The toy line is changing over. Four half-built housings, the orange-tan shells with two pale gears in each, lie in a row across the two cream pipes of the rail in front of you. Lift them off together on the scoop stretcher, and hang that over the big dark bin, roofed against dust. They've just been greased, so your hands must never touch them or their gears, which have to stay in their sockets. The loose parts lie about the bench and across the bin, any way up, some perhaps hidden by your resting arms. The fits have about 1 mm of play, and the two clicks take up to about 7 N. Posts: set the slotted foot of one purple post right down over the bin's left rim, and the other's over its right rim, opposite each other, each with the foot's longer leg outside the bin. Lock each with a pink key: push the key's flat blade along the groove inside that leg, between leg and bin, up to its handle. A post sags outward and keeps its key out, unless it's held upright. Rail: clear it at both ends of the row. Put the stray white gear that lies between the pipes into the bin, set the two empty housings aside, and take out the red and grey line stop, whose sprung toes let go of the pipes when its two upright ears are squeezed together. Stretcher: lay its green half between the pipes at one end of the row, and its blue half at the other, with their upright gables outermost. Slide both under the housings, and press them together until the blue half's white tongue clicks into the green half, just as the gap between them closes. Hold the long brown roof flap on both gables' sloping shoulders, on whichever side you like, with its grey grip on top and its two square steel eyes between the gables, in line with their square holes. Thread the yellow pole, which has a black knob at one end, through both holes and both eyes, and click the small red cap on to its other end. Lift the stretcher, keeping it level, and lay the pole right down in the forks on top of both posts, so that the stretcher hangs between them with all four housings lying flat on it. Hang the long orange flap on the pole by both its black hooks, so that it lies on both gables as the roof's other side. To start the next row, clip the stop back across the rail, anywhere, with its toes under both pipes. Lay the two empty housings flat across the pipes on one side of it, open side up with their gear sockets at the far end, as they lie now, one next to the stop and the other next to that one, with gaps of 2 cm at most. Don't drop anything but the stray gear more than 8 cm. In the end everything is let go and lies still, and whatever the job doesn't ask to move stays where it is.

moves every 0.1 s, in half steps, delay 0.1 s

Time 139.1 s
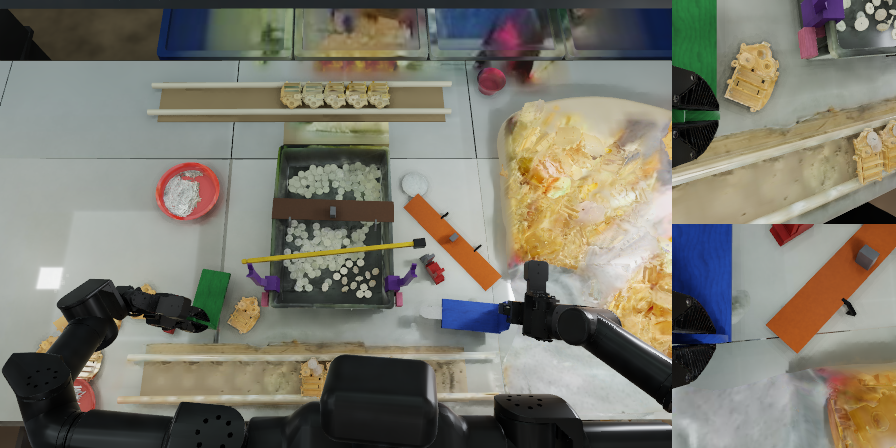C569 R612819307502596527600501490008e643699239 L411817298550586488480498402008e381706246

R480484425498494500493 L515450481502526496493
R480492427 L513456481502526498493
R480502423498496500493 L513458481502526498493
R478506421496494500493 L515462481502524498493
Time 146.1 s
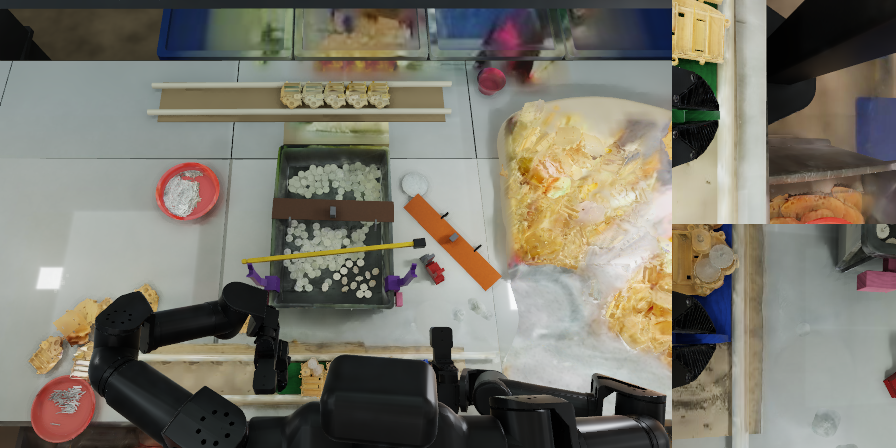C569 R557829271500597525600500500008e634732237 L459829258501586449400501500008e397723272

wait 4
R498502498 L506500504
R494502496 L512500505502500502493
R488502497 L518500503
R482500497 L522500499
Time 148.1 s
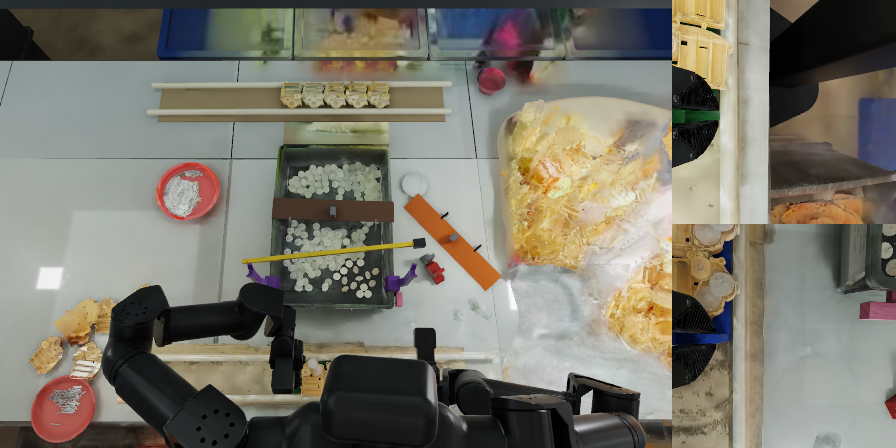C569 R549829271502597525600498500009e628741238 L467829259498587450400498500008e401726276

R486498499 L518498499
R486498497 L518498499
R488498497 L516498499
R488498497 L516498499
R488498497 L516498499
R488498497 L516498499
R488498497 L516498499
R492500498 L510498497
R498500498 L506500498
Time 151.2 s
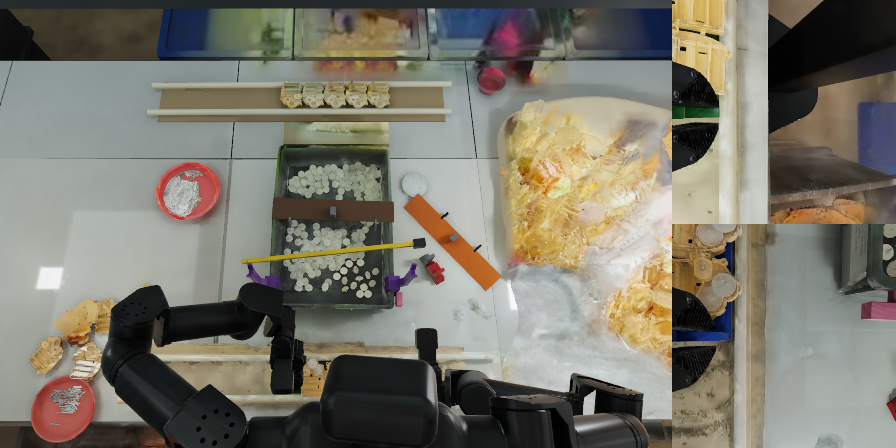C569 R549829271501597525600500500021e629740238 L468829259500587450400500500023e401726276

R492498500500500502511 L504500500500502500524
R497480520 L503478486500500500511
R500464538 L501456474
R490446567504496504500 L505430476500496498500
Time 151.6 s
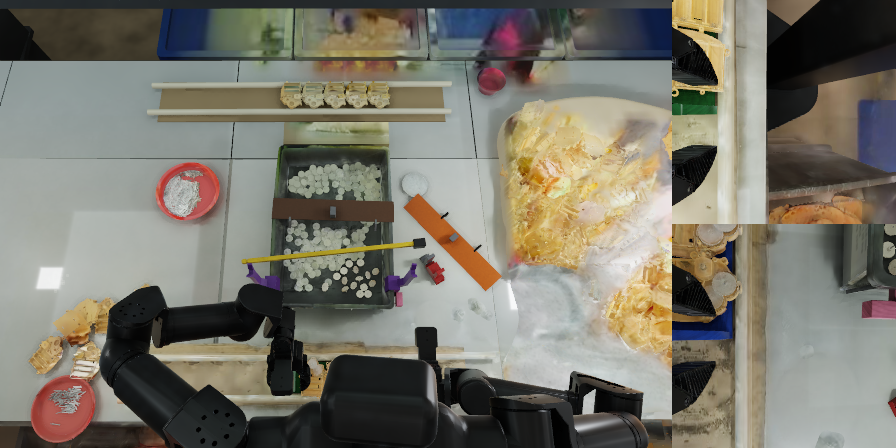C569 R550828272501597524600499500041e629740240 L467826257499587450400499500055e400725275

R478440577506492506500 L511416485500494498500
R466448580510488507500 L517428519502488498500
R460460572512486507500 L519446549502482498500
R455466563512486507500 L517454563504480500500
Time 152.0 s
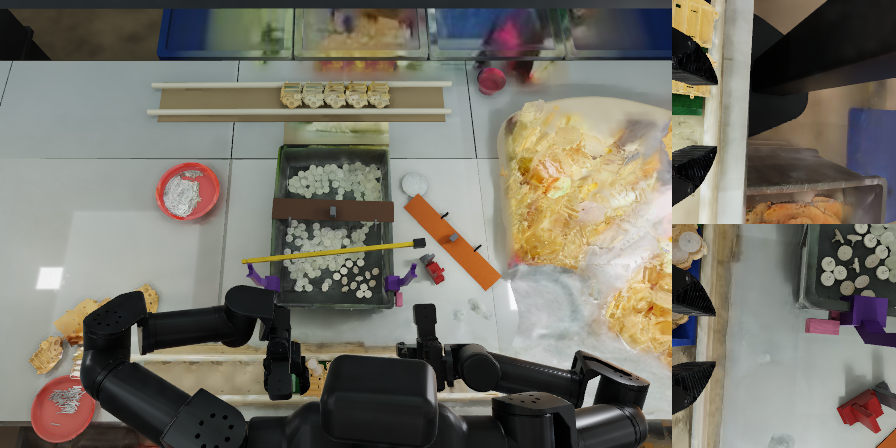C569 R546818285497596527600502506041e629738246 L469812257503586450400499493055e394719272

R470476544508490506500 L512470543504488500500
R468478542506488508500 L512472543504486500500
R461474550508486508500 L515466551502482500500
R455468565512484507500 L518460567504480500500
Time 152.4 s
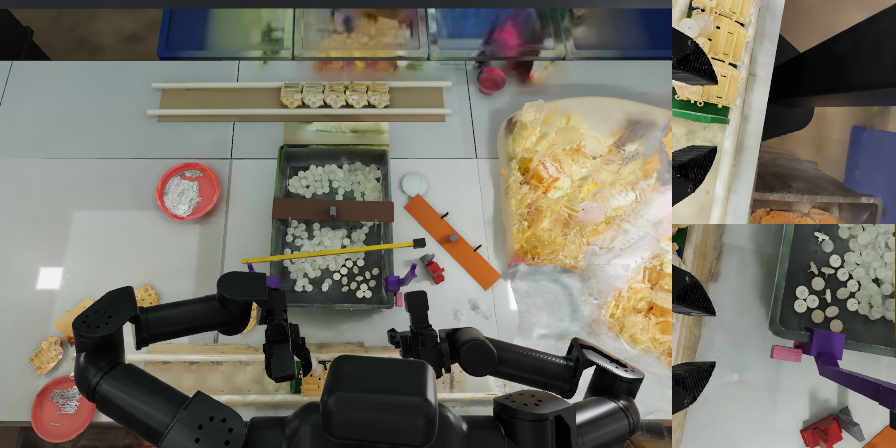C569 R540814294490594532599505515041e627739251 L471806266508587451402498481055e393715272

R468478542508488506500 L513474547502486500500
R470478542506486506500 L513476547502486500500
R458476546508482506500 L515472557502482500500
R453468563512480507500 L518466571504478500500
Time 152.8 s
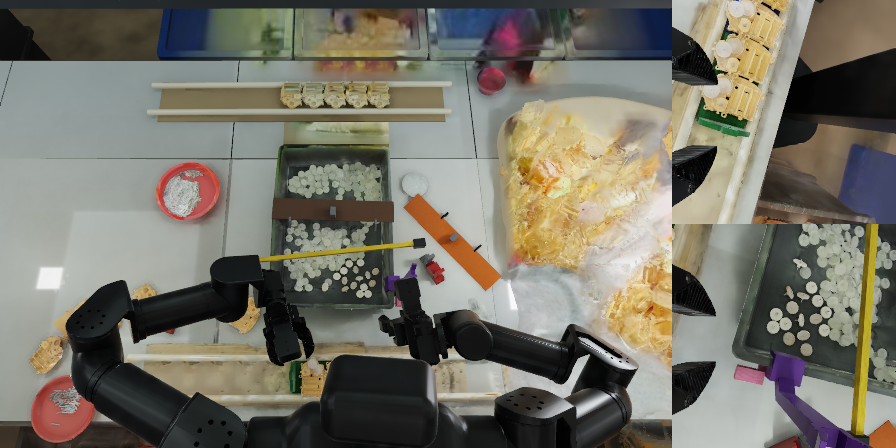C569 R533810303483592535596507526041e624739257 L473800276513587453405498469055e393712273

R466478540508486506500 L513476547504486500500
R472480538506486504500 L513480547504486500500
R462480536506480506500 L517476557502480500500
R457476548510478505500 L520472573502478502500
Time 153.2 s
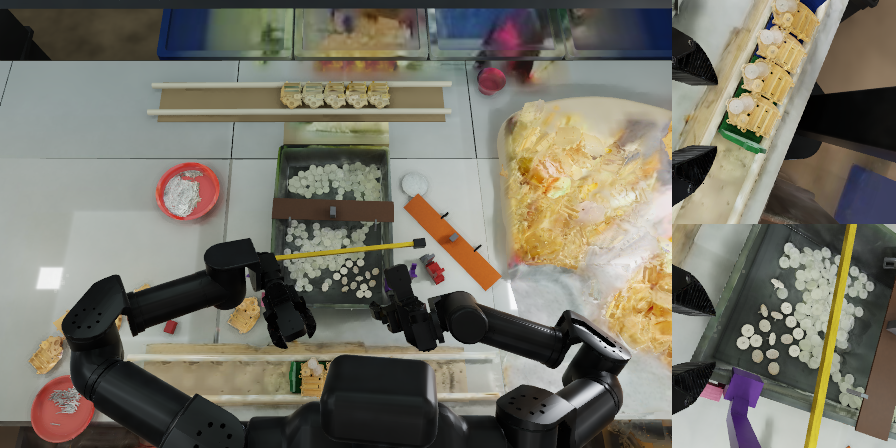C569 R527806311476589538592509537041e621739264 L475795287518588456410497457055e393710274

R472482534508486504500 L515480549502486500500
R473484527506484504500 L515484549504486500500
R467486528506478504500 L517484561502480500500
R464482538508476502500 L522480577504476500500
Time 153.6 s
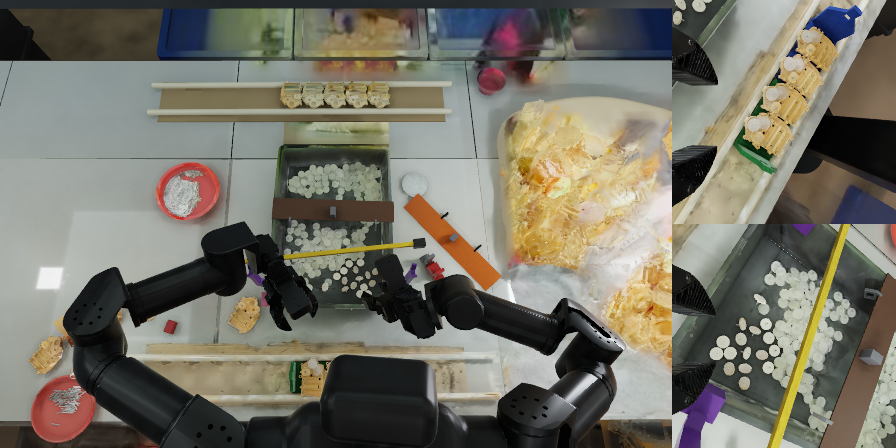C569 R521803318469587538586509550041e618738269 L477791298522589459416497446055e395708277

R475488523506486502500 L517486551504484500500
R477490521504484502500e485502517 L515488549502484500500
R475494519504478502500 L519490561502480500500
R472488530506478502500 L522488577504476500500
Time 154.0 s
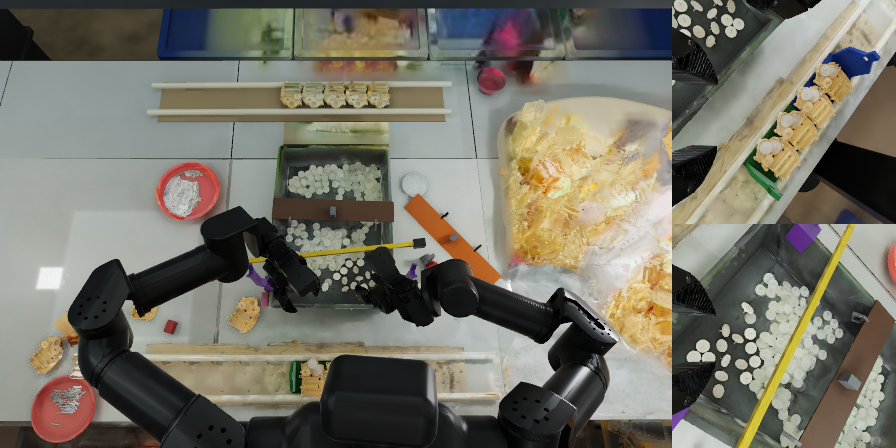C569 R516801322463585537579508561041e615737274 L479789309527589464424496435055e397708280

R481490519504486500500 L517492549502486500500
R483494515504484500500 L515496551502484500500
R483498515504476500500 L519500563502478500500
R483496519506476500500 L520498575504476502500
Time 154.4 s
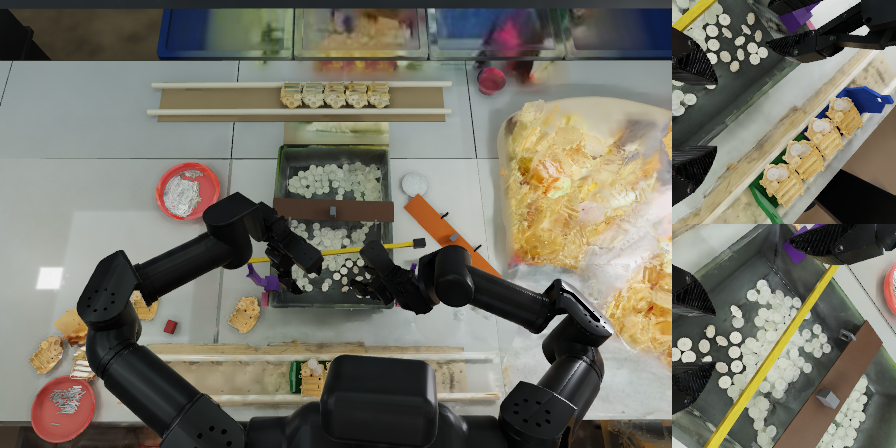C569 R513800327458584534570506571041e613736278 L481788321531590469434496425055e401707284

R489496515504486500500 L517498547504486500500
R490500509502484498500 L517502549502486500500
R493502512502478496500 L519508563502480500500
R493500518504476496500 L522510575504476500500
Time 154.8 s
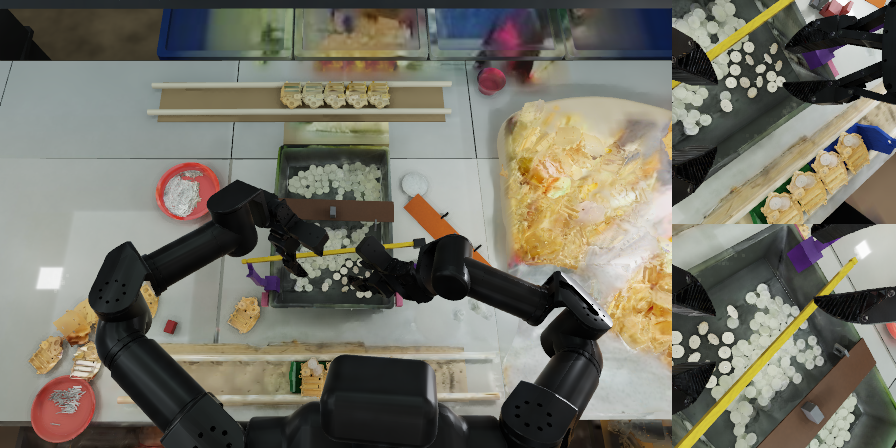C569 R511801330455584530560503580041e612733281 L483789333533591475445497417055e405708288

R495498512502484498500 L516506545502484500500
R501502510502484496500 L516510545500484500500
R505506512502478496500 L519516559502480500500
R507506516502476494500 L520520571502476500500
